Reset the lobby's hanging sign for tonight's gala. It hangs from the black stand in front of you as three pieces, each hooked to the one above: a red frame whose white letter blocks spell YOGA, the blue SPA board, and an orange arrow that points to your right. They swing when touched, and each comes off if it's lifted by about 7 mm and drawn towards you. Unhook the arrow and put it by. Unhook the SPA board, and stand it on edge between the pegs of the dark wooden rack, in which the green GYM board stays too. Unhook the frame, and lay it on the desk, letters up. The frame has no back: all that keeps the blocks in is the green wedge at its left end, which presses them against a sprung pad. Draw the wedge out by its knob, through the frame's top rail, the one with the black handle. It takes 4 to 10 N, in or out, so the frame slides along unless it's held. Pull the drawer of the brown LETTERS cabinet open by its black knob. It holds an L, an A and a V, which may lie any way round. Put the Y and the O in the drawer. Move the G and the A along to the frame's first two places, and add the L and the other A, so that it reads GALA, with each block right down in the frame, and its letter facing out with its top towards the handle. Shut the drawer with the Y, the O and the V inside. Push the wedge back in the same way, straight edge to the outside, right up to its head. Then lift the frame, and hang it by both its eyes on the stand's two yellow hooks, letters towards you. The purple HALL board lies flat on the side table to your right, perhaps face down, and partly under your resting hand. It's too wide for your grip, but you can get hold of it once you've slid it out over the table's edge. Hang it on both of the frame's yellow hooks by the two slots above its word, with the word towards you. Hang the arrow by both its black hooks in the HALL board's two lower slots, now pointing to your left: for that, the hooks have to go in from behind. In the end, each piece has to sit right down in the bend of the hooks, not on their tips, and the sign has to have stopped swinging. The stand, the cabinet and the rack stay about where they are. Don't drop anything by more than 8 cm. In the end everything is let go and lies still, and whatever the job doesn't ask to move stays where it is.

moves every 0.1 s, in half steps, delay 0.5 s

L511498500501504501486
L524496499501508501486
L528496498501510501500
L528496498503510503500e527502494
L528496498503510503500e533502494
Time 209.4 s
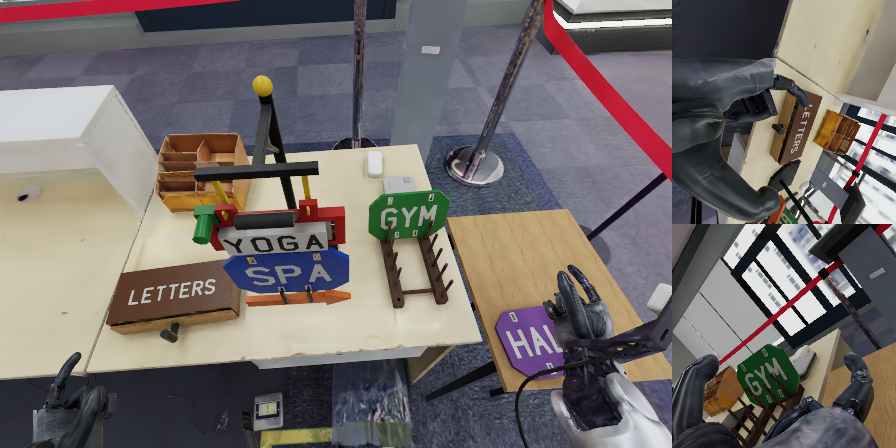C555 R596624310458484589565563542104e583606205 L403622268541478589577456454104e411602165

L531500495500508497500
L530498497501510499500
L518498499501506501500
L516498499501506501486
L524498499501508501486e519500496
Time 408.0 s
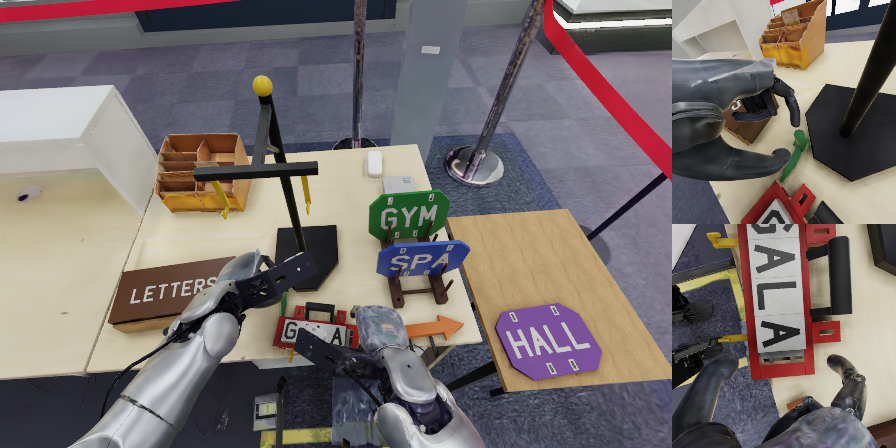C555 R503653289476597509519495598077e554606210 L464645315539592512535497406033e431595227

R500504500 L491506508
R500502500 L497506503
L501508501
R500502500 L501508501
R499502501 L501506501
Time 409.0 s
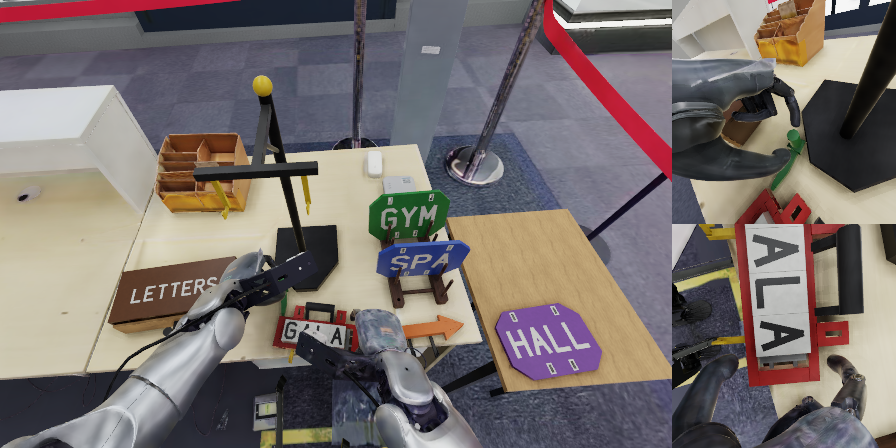C555 R503657289476597509519495598077e554606211 L464650318539592512535497406033e432590233

R504500502500500497460 L501504501
R503500500501502499460 L501500501500498497465
R503500500500502500460 L500498503500498497465
R504500502500500500460 L500502500500500500489
L500500500500500500491
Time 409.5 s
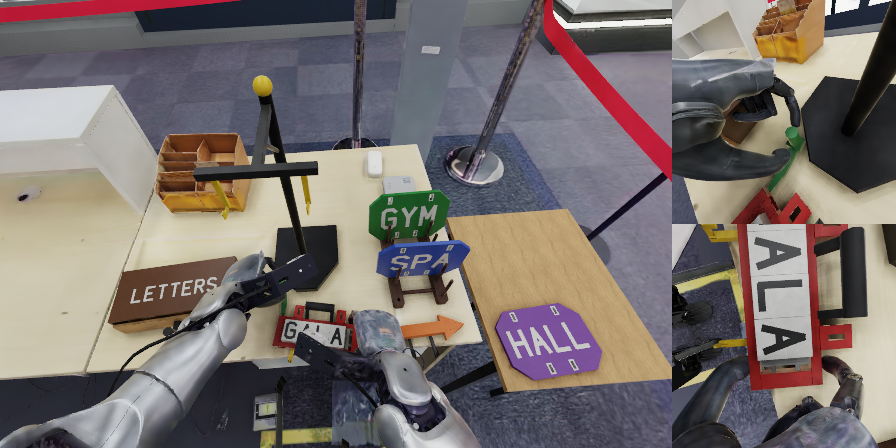C555 R502658289475597509518495598055e554605212 L464652318538592512535497406033e433589235

L500498500500500500491
L500500500500500500491
hold
hold
hold
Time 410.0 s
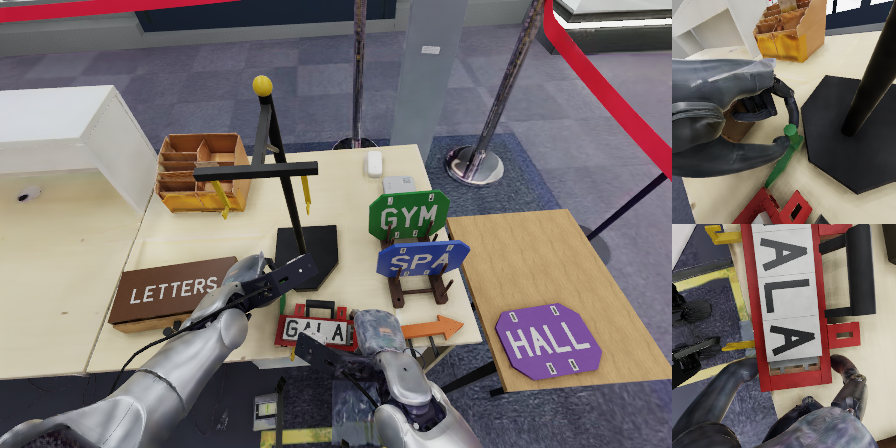C555 R502658289476597509518495598052e555606212 L464652318539591512536497407012e434588236

hold
R499500501500496500490 L500500497
R497500500500490500490 L500500492
R497500500500490500490 L500502492
R499500501500490500490 L499504490
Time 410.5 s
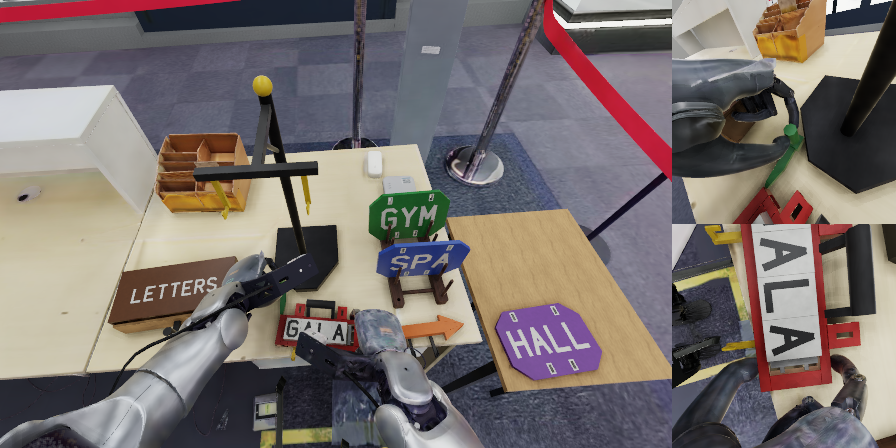C555 R503658289476597509518495598052e555606212 L464652318539591512536497407012e434588235

R496500501500488500490 L498504489
R499502501500490500490 L496506490
R499502501500490500490 L495506488500498503491
R499500501500488500490 L495504488
R499500501500490500490 L498506489
Re511498512 L496506493e486502499
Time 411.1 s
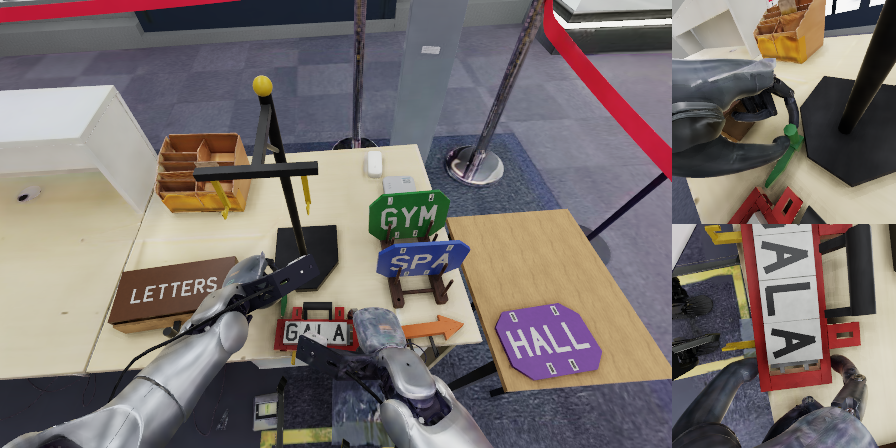C555 R502658290475597507510495599052e557605214 L465652317540591513536498407012e433590233

Re508498509 L496504496e489500502
L486500505
L493500504
hold
hold
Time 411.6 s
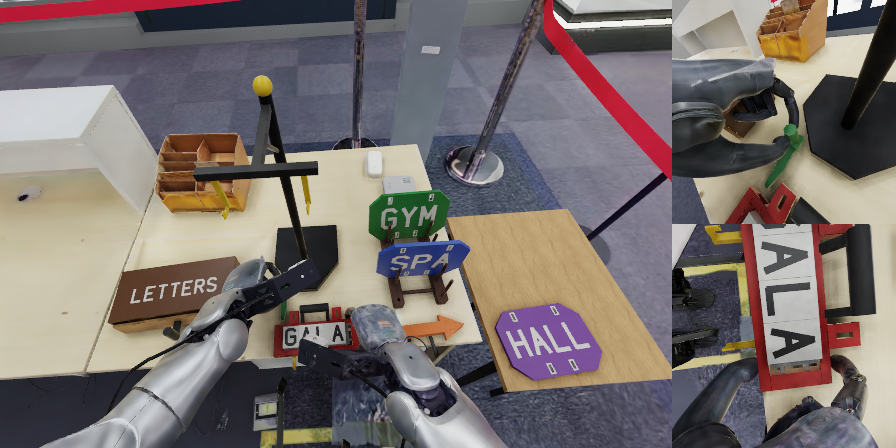C555 R502658290474597505502495600052e558605216 L465652314539591513536498407012e432592230

hold
L500500494
L502502490
L501508486499502501491
L499508487
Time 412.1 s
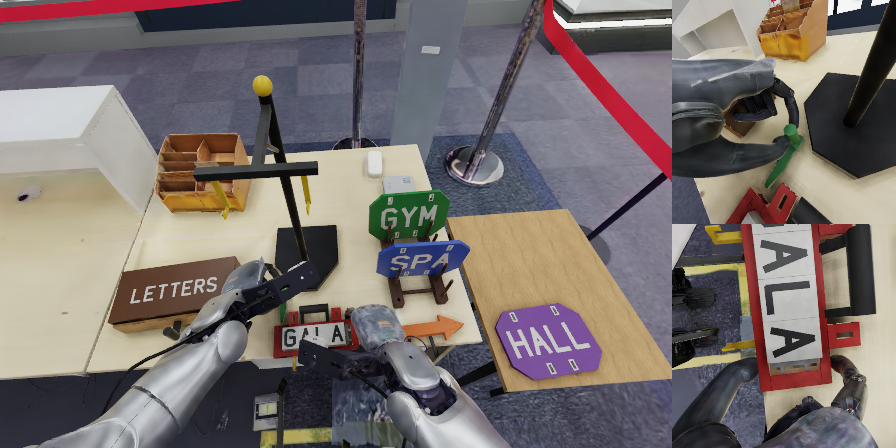C555 R502658290475597505501495600052e560605217 L465652315538591513536498407012e431592231

L498506489
L499506487
L499506487
L499504490
L497502494
L497500494e484502501
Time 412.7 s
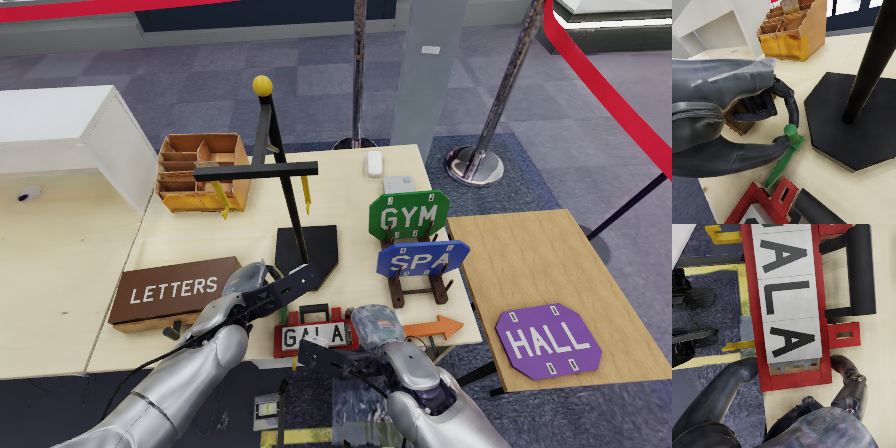C555 R502658290475597505501495600052e560605217 L465652313539591513536498407012e430594229

L497500494e483502499
L489500497
L493500493
L496506490
L498508489
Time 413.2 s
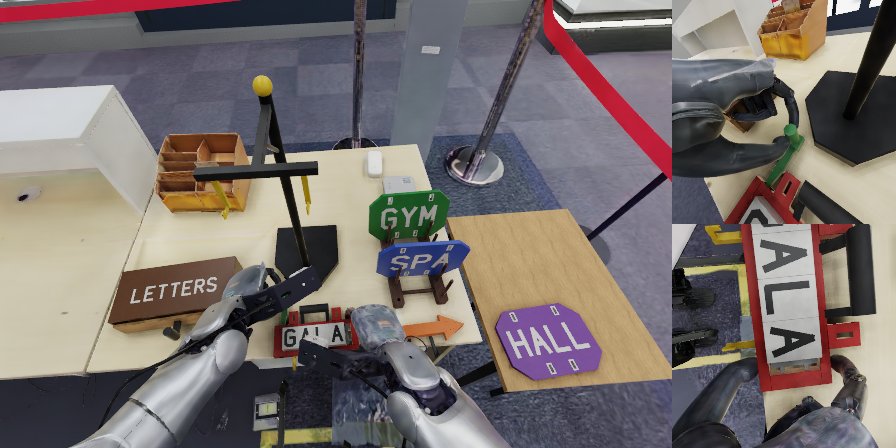C555 R502658290475597505501495600052e560605217 L466652311539591513535498406012e429595227

L496506487
L495504488
L496506493
L497506494
L497504497
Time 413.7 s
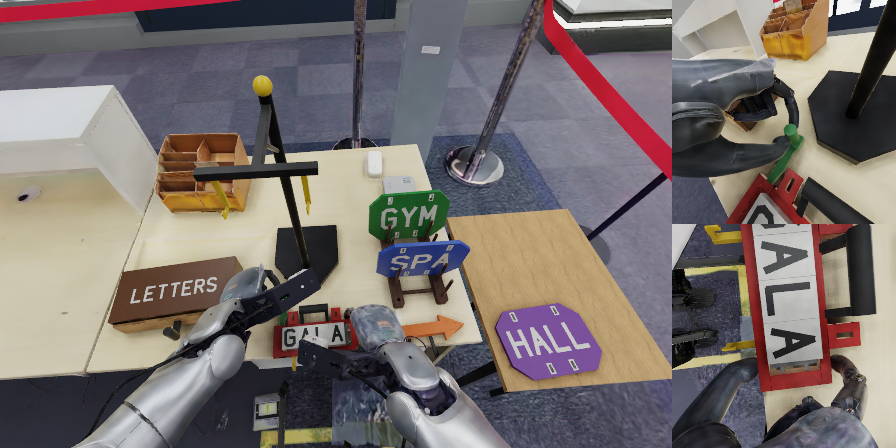C555 R502658290475597505501495600052e559605217 L465652310538591513536499407012e427596226

L497504497
L497504497
L497504497
L497504497
L497504497
L497504497
L497502497
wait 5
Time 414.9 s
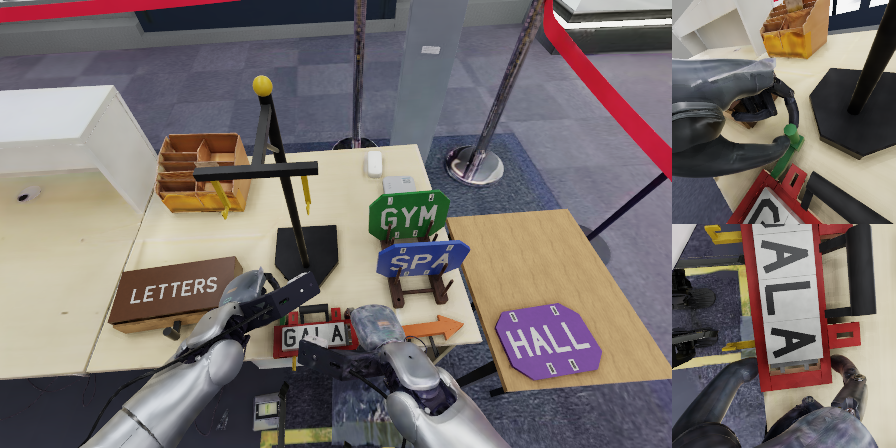C555 R502658290475597505501495600052e559605217 L465652309539591513535498407012e426597225

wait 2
L497502491501502501491
L499504484
L498504483
L499504482
L499504482
L499504484
L501504486
L501506486
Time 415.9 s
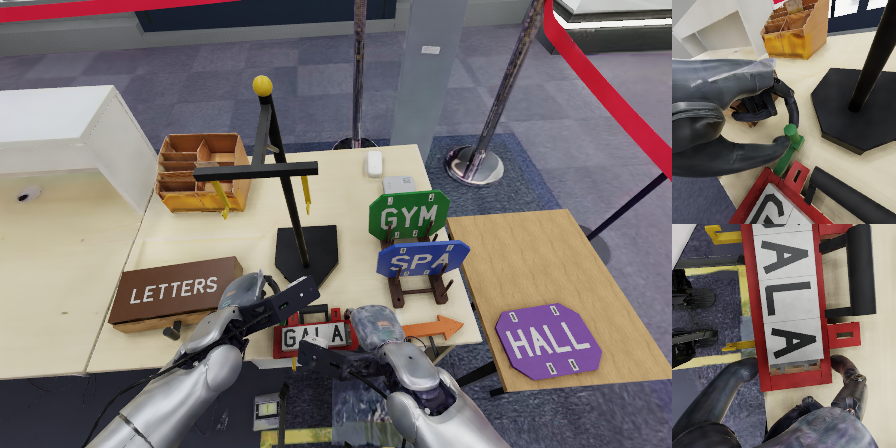C555 R502658290475597505501495600052e559605217 L465652307538591513535499406012e425598223

L502506485
L502506485
L502506485
L502506485
L502506485
